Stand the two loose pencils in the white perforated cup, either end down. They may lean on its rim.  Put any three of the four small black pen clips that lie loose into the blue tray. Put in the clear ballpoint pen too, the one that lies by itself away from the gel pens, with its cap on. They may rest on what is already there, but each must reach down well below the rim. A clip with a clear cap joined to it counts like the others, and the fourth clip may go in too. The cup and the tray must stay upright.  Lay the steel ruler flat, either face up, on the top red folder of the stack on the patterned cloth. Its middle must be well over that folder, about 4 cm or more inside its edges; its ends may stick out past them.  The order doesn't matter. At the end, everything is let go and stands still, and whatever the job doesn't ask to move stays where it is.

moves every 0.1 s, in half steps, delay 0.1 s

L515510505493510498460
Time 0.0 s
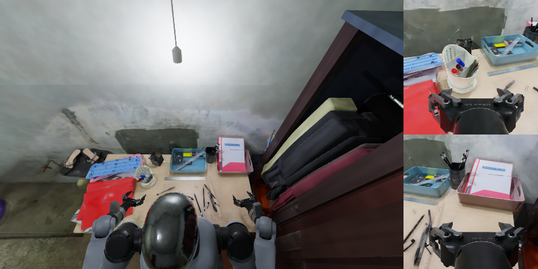C552 R572780341480559578597502523102e562738197 L402779343524560577596496473102e398730196

L529518509486520499460
L537524515482526500460e383482560
L543530516477530501460e366468581
L543536513476532505465
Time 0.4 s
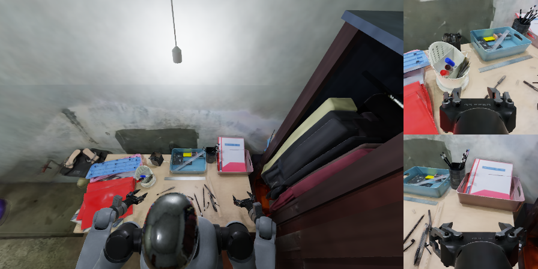C552 R572780341480559578597502523102e562738197 L409782345535567565591492460055e382727206

L541534517478530508478
L541534517479530513492e354392646
L540540510476530515500e374380669
L539542508477528520500
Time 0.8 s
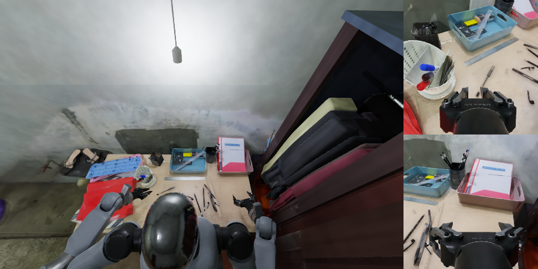C552 R572780341480559578597502523102e562738197 L419789349543579545581489442028e355712232

L535540509479528521500
L536534511480528523500
L530532516483526526500
L527532513486526526500
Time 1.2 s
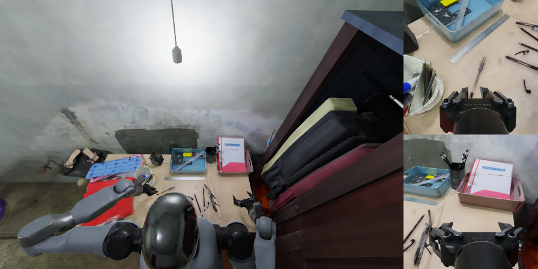C552 R572780341480559578597502523102e562738197 L428796351537590524569491429028e344690272

L526536512487526527500
L527534513487524527500e589422677
L527526516488522526500e599436652
L511518512495514518500
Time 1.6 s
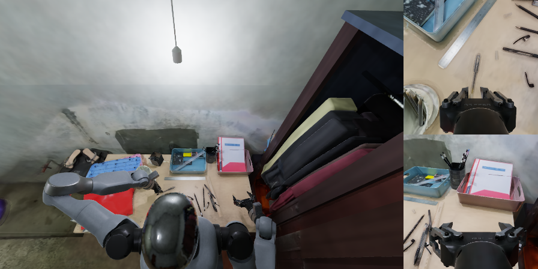C552 R572780341480559578597502523102e562738197 L435803354522597509557495418028e357671310

L509516508495510515500
L510516505493510517500e577466573
L515512511496510514500e585458569
L504510510498508513500
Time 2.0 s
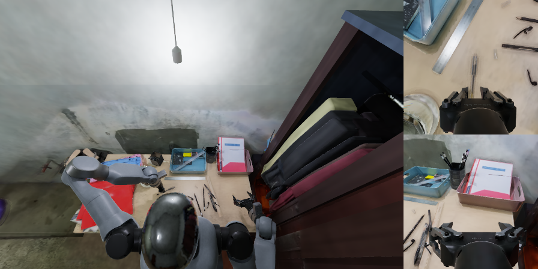C552 R572780341480559578597502523102e562738197 L438806354511599503550497413028e372665327

L504508507498508510500
L507508505498506510500e566474538
L507506505498504507500e570466534
L501506510499506508500
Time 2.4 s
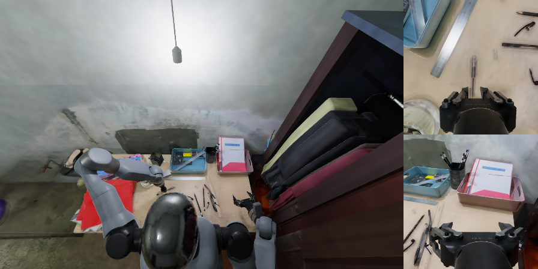C552 R572780341480559578597502523102e562738197 L440808355504600500546498411028e384660335

L501508507498506507500
L505506503498504504500e562478522
L504502502e551476516
L495498507
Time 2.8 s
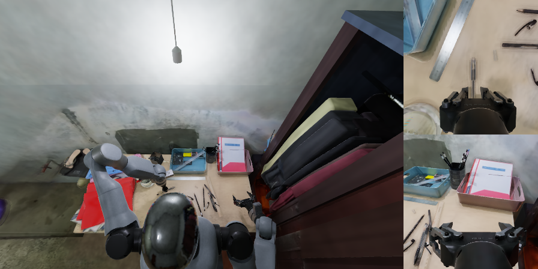C552 R572780341480559578597502523102e562738197 L441809356501600499543499410028e394656339

L497500503
hold
hold
L498506501
L498510501
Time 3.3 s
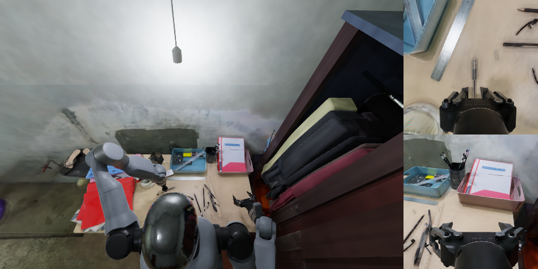C552 R572780341480559578597502523102e562738197 L441809356500600499543499410028e397655340

L499512498e547486514
L499514498e560482517
L494510502
L496512501
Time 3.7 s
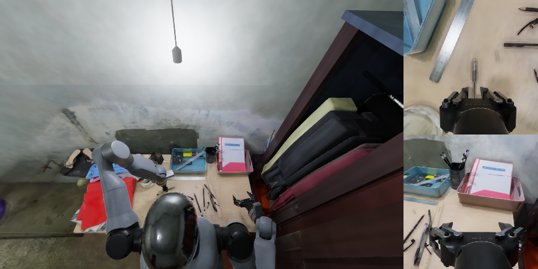C552 R572780341480559578597502523102e562738197 L441812356500600500543499410028e403653342

L500510497
L500508497e525498507
L500508500e528498507
L497506500
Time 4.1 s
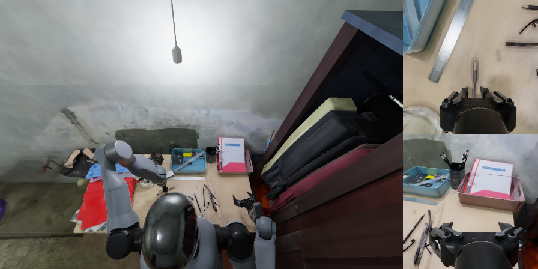C552 R572780341480559578597502523102e562738197 L441813356500600499543499410028e406654343

L497506500
L500508497
L500508497
L500500500
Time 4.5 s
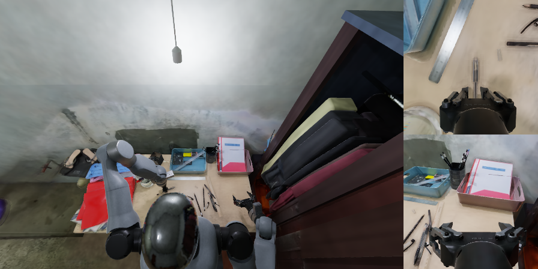C552 R572780341480559578597502523102e562738197 L441814357500600500543500410028e407654343

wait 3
L500502500500500500473
L500502500500500500473
L500502497500500500484
L500502497500500500494
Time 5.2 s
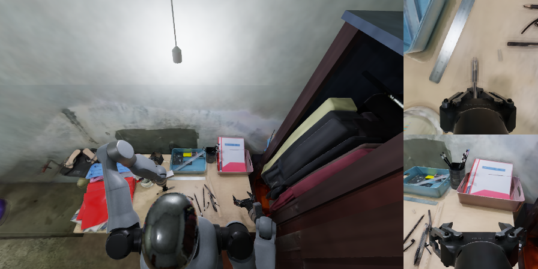C552 R572780341480559578597502523102e562738197 L441814357500600500543500410008e407654343

L500502497500500500494
L500502497500500500494
hold
L502500499
hold
L512474511500506500494
L523450523500512500494
L531438539502514499494
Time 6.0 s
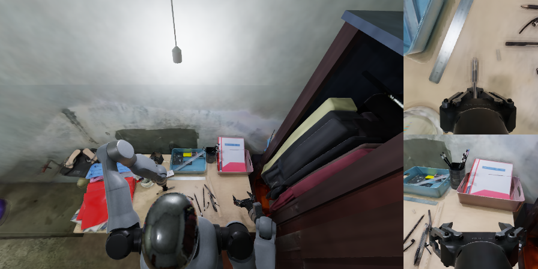C552 R572780341480559578597502523102e562738197 L442811357500600499541499409008e408652343

L533444540502514499494
L536452551503514500494
L542458554503514500494
L546466558503514500494
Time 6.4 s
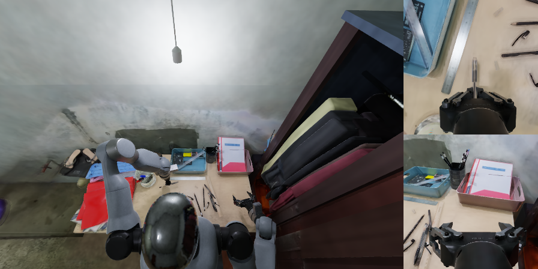C552 R572780341480559578597502523102e562738197 L449801364500600498531499405008e413645340

L546472561503512500494
L547480563503512500494
L548486561503512500494
L549488558500512500494
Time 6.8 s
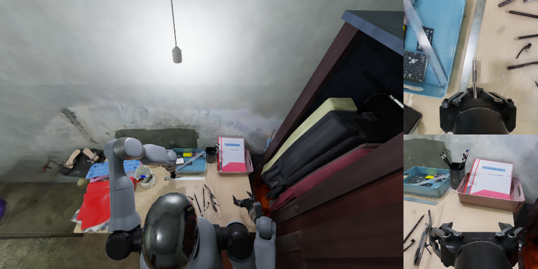C552 R572780341480559578597502523102e562738197 L458796375500600499521499402008e421645341

L548486561502512499494e519524515
L548486564503512500494e515526517
L551486559502512499494
L553486560502512499494
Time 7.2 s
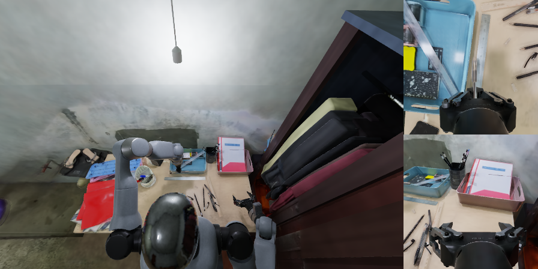C552 R572780341480559578597502523102e562738197 L467794385499600499512499401008e426649344

L551486561502512499494
L548496561503512500494e521540518
L548504561503514500494e516552521
L537530542500506497494
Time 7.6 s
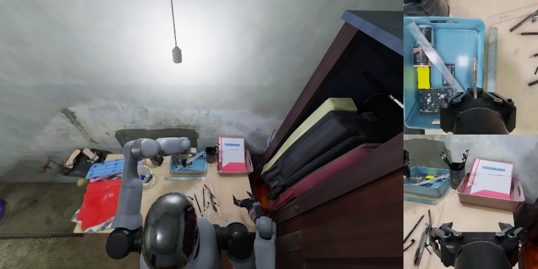C552 R572780341480559578597502523102e562738197 L477794396498600499502499400008e434656347

L524548530
L509534513
L502530509e485536510
L498530510e478538511
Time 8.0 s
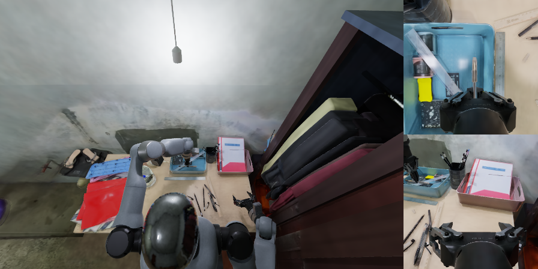C552 R572780341480559578597502523102e562738197 L481801400499600499500499400008e436665350

L502528499
L503520503
L501518507
L500518503
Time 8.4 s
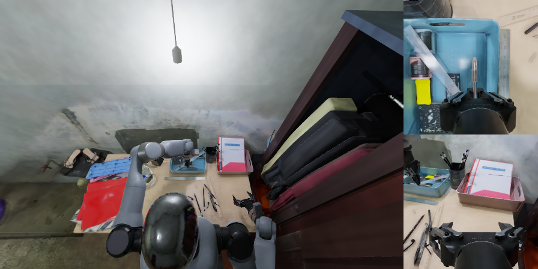C552 R572780341480559578597502523102e562738197 L481807401499600499500499400008e434671352

L501514504e488520505
L500512506e486520505
L503512500
L501506502
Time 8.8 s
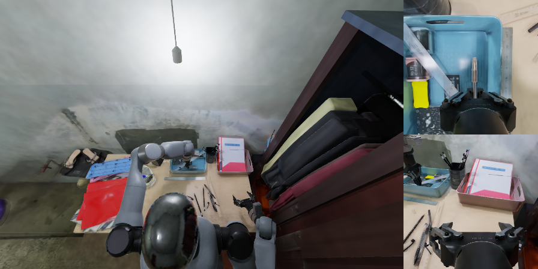C552 R572780341480559578597502523102e562738197 L481810401499600499500499400008e433675353

L500506503
L498508504
L500508503
L500502503502500499514
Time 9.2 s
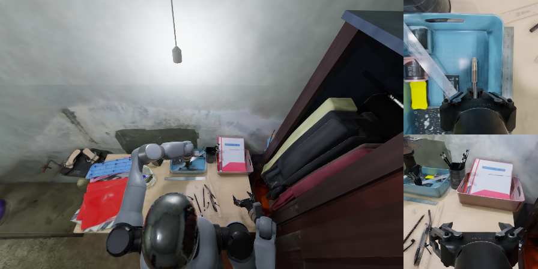C552 R572780341480559578597502523102e562738197 L481812401499600499500499400008e433676353

L500500503502500499514e489506502
L500498500500500500511
hold
hold
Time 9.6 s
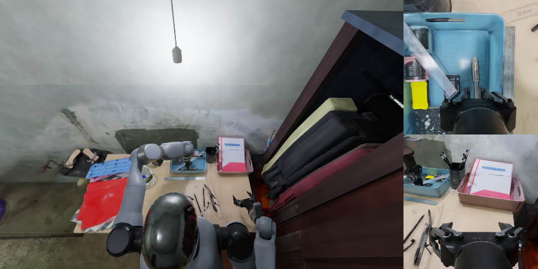C552 R572780341480559578597502523102e562738197 L481812401499600500500500400020e432677353

hold
hold
hold
hold
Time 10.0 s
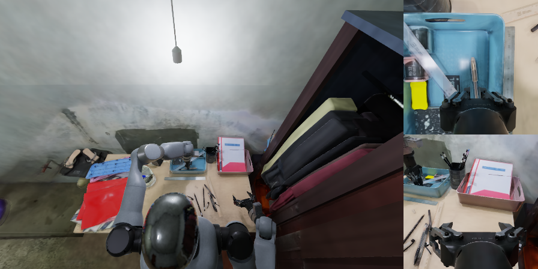C552 R572780341480559578597502523102e562738197 L481812401499600500500500400020e432677353

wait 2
L500492500
L500486500
L501458502
L498436501
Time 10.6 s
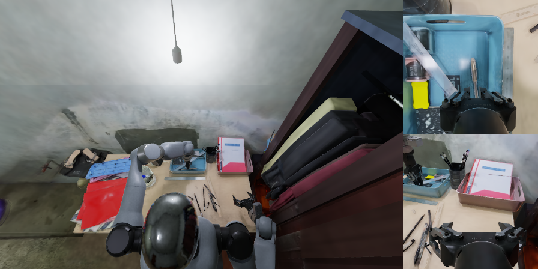C552 R572780341480559578597502523102e562738197 L481810401499600500500500400020e431675353

L500426503
L497430497
L480442486499500498517
L462452478500500497516
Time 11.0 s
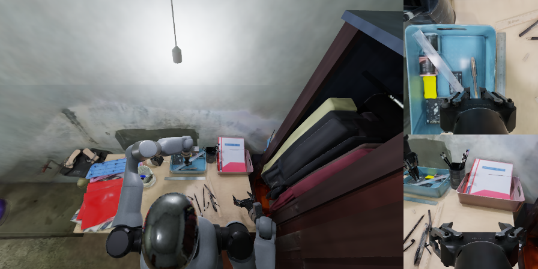C552 R572780341480559578597502523102e562738197 L480795401499600500500500400022e428665351

L447476467500500497511
L443494459
L436504455497500497500
L436502458
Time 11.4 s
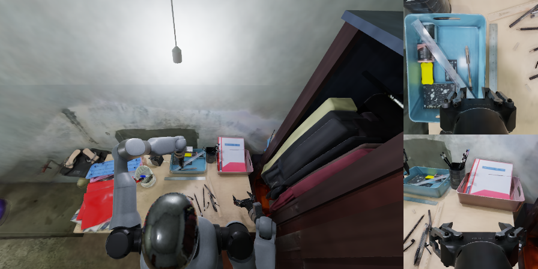C552 R572780341480559578597502523102e562738197 L470791395501600500501500400035e417657347

L436502460e456470477
L439502461499500498500e465466475
L436500460
L433500460500498497500
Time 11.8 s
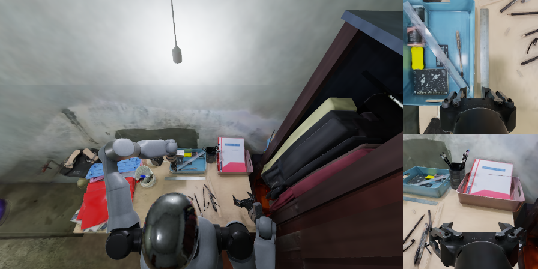C552 R572780341480559578597502523102e562738197 L457791388503600500501500400035e407652342

L437506459
L437512459497500497500e469478474
L454532466499500496500e486492491
L463546479
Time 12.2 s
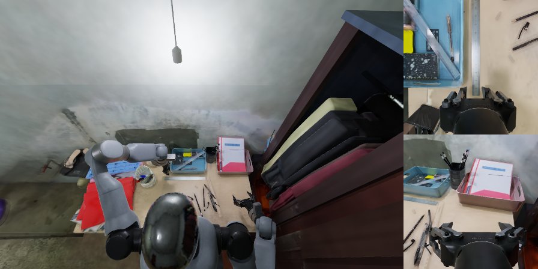C552 R572780341480559578597502523102e562738197 L445792382505600500501500400035e399649338

L480536480
L492534488497498497500
L499536498
L497530500e511516512
